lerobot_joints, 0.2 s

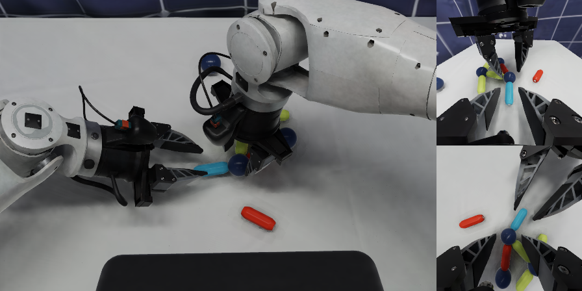R joints -12 -67 -11 -77 9 12 67, 410 -13 47, -13 17 -98, 77 64 0, 47. L joints 52 -39 -22 -84 -36 -2 -44, 398 56 45, 11 -86 -50, -99 -12 -1, 34. Camera 4 3 854, 46 2 -89, 1 -100 -2
{"right_j1.pos": -12.0, "right_j2.pos": -67.0, "right_j3.pos": -10.8, "right_j4.pos": -77.4, "right_j5.pos": 8.7, "right_j6.pos": 11.7, "right_j7.pos": 67.0, "right_grip.pos": 59, "left_j1.pos": 51.6, "left_j2.pos": -39.4, "left_j3.pos": -22.0, "left_j4.pos": -83.8, "left_j5.pos": -35.9, "left_j6.pos": -2.4, "left_j7.pos": -43.9, "left_grip.pos": 43}

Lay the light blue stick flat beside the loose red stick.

{"right_j1.pos": -12.9, "right_j2.pos": -67.6, "right_j3.pos": -11.1, "right_j4.pos": -76.4, "right_j5.pos": 8.4, "right_j6.pos": 11.2, "right_j7.pos": 66.3, "right_grip.pos": 59, "left_j1.pos": 51.9, "left_j2.pos": -41.7, "left_j3.pos": -21.3, "left_j4.pos": -81.5, "left_j5.pos": -35.1, "left_j6.pos": -3.2, "left_j7.pos": -43.4, "left_grip.pos": 42}
